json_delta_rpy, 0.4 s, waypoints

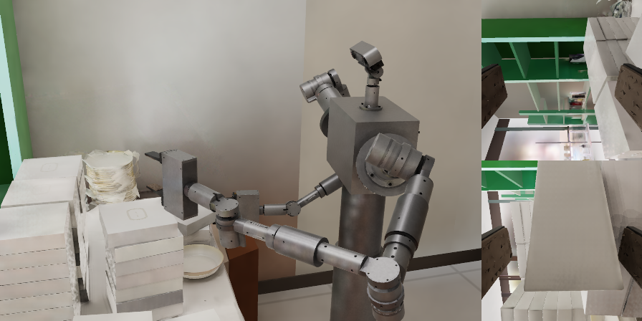R 479 -312 111, 100 -2 0, 0 1 -100, 78. L 659 231 491, 59 -81 0, 1 1 -100, 78. Base. Camera 553 1540 990, -8 -94 -34, -100 9 0

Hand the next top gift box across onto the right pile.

{"right": {"position": {"x": -45.8, "y": 0.2, "z": -1.0}, "rotation": {"roll": -0.1, "pitch": 0.2, "yaw": -0.1}}, "left": {"position": {"x": 0.1, "y": 0.0, "z": 0.2}}}
